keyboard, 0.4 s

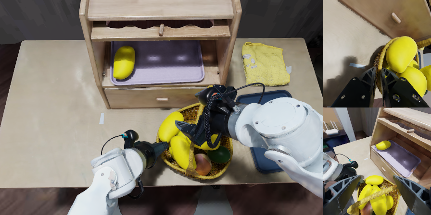R 75 563 244, -56 70 45, 58 -6 81, 78. L 1 792 210, 41 79 45, 79 -56 25, 11. Camera 870, 1 91 41, 100 -1 0

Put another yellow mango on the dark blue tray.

R> d42 f17 s32 i3 q10 l6 L> x11
